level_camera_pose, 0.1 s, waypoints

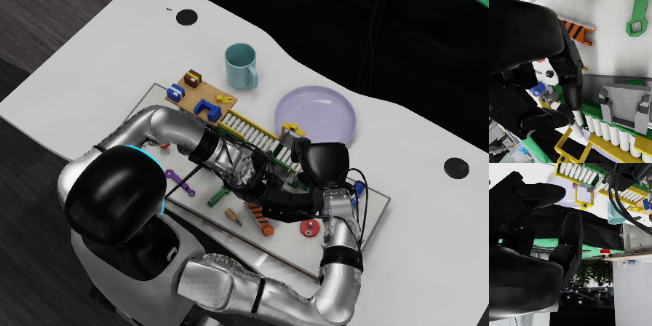R 107 1129 649, -27 87 42, -30 -49 82, 20, tips -9 71 130, -7 99 128, -48 45 62. L 48 1246 737, 58 20 79, 10 -98 17, 10, tips 6 -81 128, 9 -93 127, -40 -46 63. Camera 1383, 0 86 50, 100 0 0
R527782412473587542470451582020t500500500i500500500m500500500 L512811434558520579510402517010t500500500i500500500m500500500

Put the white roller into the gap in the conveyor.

R527782412473587542470451582025t500501500i500499500 L512812434561525575515403520000t500501500i500499501
